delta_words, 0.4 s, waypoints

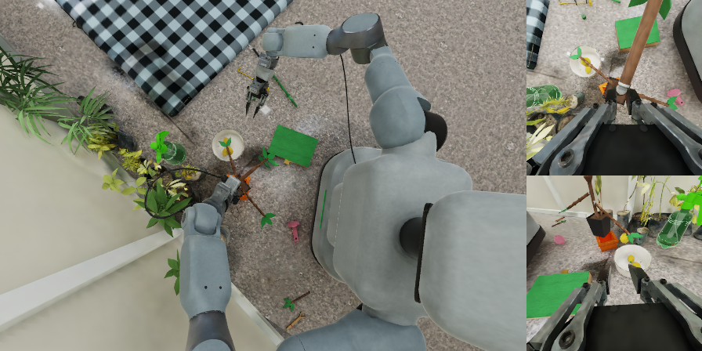R -67 1050 329, -34 52 -78, -92 0 40, 33. L -113 935 19, 20 92 35, 86 0 -51, 14. Camera 1251, -1 100 6, 100 1 0

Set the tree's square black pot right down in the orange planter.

R right 0 tipaway 0 close 1 L left 9 down 1 away 2 tipaway 1 cw 16 close 14
